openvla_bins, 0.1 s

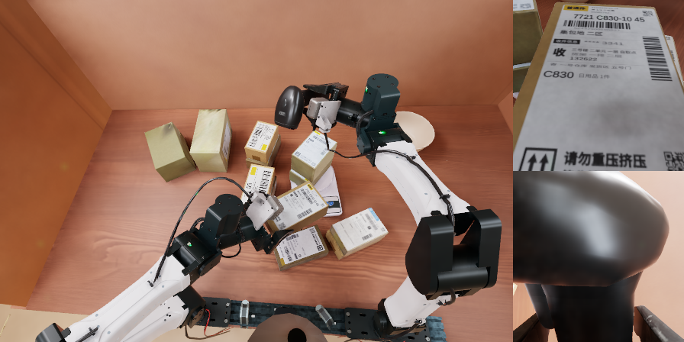R 124 -185 658, -79 -42 44, 15 -84 -53, 55. L 59 119 655, 82 -13 56, 48 70 -54, 83. Camera 822, -9 -49 -86

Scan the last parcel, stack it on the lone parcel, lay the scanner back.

134 131 128 123 130 132 43 131 135 131 133 132 132 182
